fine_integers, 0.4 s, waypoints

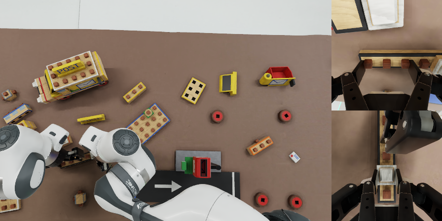R 411 261 32, -13 48 -87, 96 28 1, 31. L 381 357 25, -24 -7 -97, 29 -96 0, 77. Camera 450 10 878, 15 -2 -99, 0 -100 2
41112,26073,3187,-16145,-21610,-4441,3104,38131,35689,2512,30491,4443,-3946,7701

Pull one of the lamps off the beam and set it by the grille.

41396,26583,6610,-16066,-21637,-4627,26,37366,35948,125,30612,4639,-4302,3680
